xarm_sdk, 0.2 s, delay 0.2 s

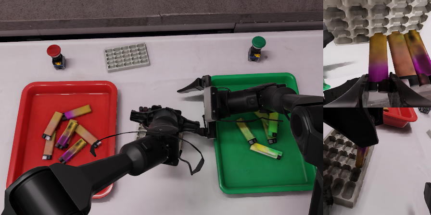R 386 -80 33, 12 88 -46, 97 0 24, 100. L 362 -29 76, 64 -5 -76, 21 97 12, 22. Camera -2 0 871, 43 -2 -90, -6 -100 0
right.set_servo_cartesian([385.7, -79.8, 33.3, 152.6, -58.6, 113.6])
right.set_gripper_position(848)
left.set_servo_cartesian([361.7, -29.4, 76.3, 171.3, 39.3, 162.0])
left.set_gripper_position(187)

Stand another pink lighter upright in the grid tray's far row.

right.set_servo_cartesian([384.8, -82.6, 28.6, 154.3, -57.5, 112.2])
right.set_gripper_position(849)
left.set_servo_cartesian([361.7, -29.3, 76.4, 170.9, 38.9, 161.6])
left.set_gripper_position(294)
